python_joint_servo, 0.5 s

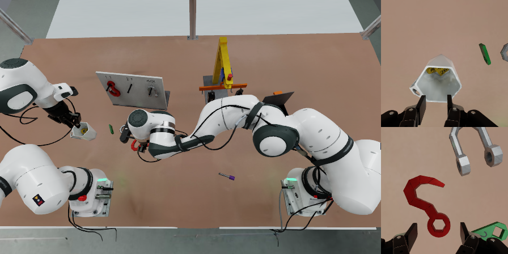R joints 54 69 37 -58 -41 125 14, 206 264 25, 4 15 -99, 97 -24 0, 67. L joints -47 -55 61 -162 48 103 -25, 258 590 153, -22 1 -98, -5 -100 0, 35. Camera -53 19 935, 36 1 -93, -1 -100 -1
right.servo_j([0.948, 1.211, 0.653, -1.004, -0.720, 2.176, 0.250])
right.gripper.move(0.067)
left.servo_j([-0.822, -0.964, 1.064, -2.830, 0.829, 1.803, -0.438])
left.gripper.move(0.035)

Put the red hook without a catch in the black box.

right.servo_j([0.959, 1.243, 0.651, -0.969, -0.726, 2.190, 0.235])
right.gripper.move(0.068)
left.gripper.move(0.036)
